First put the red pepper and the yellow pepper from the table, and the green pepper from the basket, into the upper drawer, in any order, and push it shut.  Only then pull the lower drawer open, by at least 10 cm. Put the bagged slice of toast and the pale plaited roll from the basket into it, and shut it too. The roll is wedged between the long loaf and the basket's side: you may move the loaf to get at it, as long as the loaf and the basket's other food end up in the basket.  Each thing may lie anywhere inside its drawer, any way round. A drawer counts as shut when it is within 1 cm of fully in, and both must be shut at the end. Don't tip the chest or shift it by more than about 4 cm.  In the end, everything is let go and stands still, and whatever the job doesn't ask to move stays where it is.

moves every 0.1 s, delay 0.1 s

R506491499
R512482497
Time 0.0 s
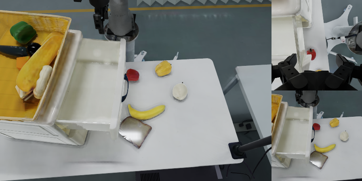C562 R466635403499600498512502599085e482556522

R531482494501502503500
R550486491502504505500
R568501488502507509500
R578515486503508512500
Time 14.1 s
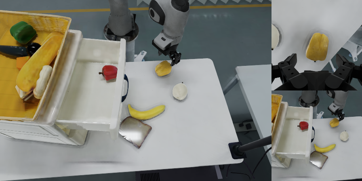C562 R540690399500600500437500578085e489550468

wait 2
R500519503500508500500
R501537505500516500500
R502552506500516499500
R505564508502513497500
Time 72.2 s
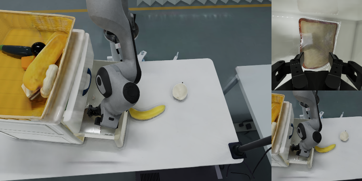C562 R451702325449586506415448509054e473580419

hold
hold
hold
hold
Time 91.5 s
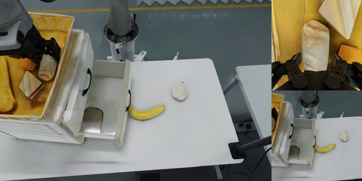C562 R420629351507600502400507497064e465552459

R501502499498500500460
R501502499498500500460
R501501500499500500460
R501500500499500500460
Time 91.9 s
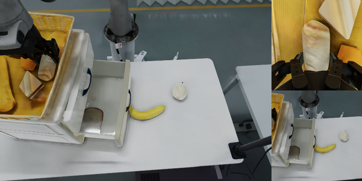C562 R420629351507600501400507497054e465552459

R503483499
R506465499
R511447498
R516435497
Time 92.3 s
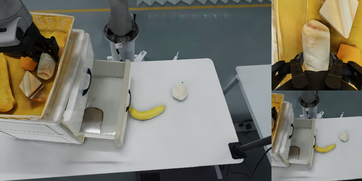C562 R421625352507600500400507497054e466551461

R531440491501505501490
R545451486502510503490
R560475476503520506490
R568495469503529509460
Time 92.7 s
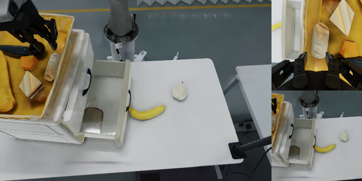C562 R427609351507600499400507498041e468550463

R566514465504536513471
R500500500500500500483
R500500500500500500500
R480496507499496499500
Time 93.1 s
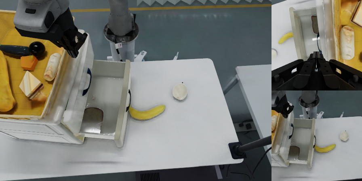C562 R450608343502600500402502522001e472551461

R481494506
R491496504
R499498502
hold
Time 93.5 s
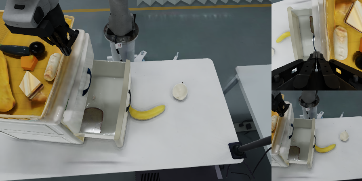C562 R445607345503600498402503519001e471550462

hold
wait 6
R482502500501497500499
R465505499501493501499
R448508498501488502499
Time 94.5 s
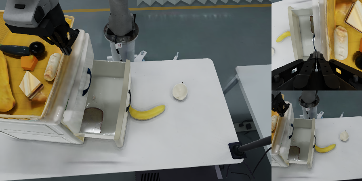C562 R444607345503600498402503517001e471550462

R437511495501486502499
R446520492501489503499
R459528489501492503499
R476534488501495502499
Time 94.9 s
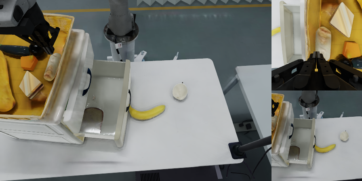C562 R429610347503600498400503506001e468551461

R488537489501496502499
R493535493501497502499
R495531495501498502499
R495520497
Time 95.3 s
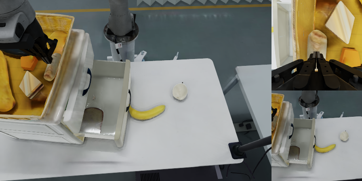C562 R426620346503600499400503503001e467552459

R495512496
R495506496
R495506496
R489505497
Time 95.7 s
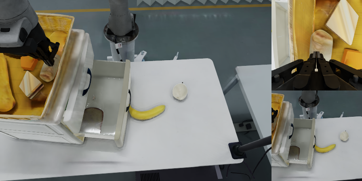C562 R426622346503600499400503503001e467552459

R483505499
R477505500
R472505502
R477505501
R482506500
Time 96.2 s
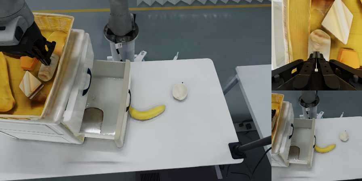C562 R422622347502600498400503502001e466552459

R489505497
R493505496
R497493495
R500483496
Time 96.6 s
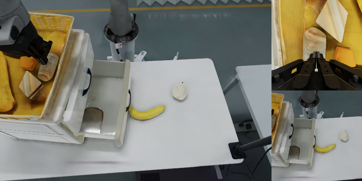C562 R420623348503600498400503502001e466552459

R499472502501498499540
R498463509502497497540
R496463514502497495540
R495466516501497494540
